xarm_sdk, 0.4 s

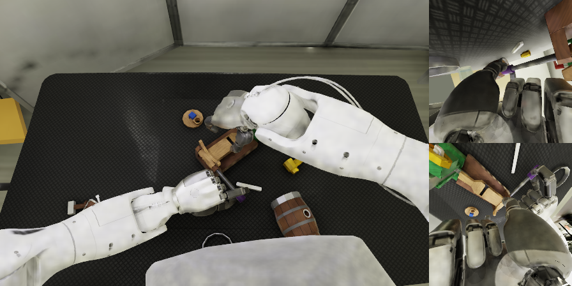R 500 25 129, 1 -2 -100, -77 -63 0, 54, tips -47 -66 202, -43 -127 202, -18 -77 99, 1 -78 93, 19 -85 82. L 375 -6 52, 25 -72 -65, 46 -51 73, 15, tips -43 86 193, -43 110 195, -21 74 101, -1 77 95, 18 83 84. Camera 176 52 786, 42 0 -91, 1 -100 0
right.set_servo_cartesian([500.1, 25.3, 128.8, 179.7, -1.2, -50.6])
right.set_gripper_position(480)
right.move_thumb(-47.0, -65.5, 201.8)
right.move_index(-42.5, -127.4, 201.6)
right.move_middle(-18.5, -76.9, 99.2)
right.move_ring(1.3, -78.3, 93.2)
right.move_little(19.1, -84.8, 82.0)
left.set_servo_cartesian([374.7, -5.8, 51.9, 131.6, 11.8, 29.1])
left.set_gripper_position(135)
left.move_thumb(-42.8, 86.0, 193.0)
left.move_index(-43.1, 110.1, 195.0)
left.move_middle(-21.0, 74.2, 101.4)
left.move_ring(-1.0, 76.8, 94.7)
left.move_little(17.6, 82.9, 83.6)

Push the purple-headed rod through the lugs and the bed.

right.set_servo_cartesian([500.2, 25.1, 128.8, 179.8, -1.2, -50.6])
right.set_gripper_position(501)
right.move_thumb(-46.9, -65.7, 201.8)
right.move_index(-42.4, -127.1, 201.5)
left.set_servo_cartesian([381.1, -0.8, 51.4, 131.7, 11.7, 29.5])
left.set_gripper_position(0)
left.move_thumb(-42.9, 85.7, 193.2)
left.move_index(-43.2, 110.2, 195.1)
left.move_little(17.5, 83.1, 83.5)
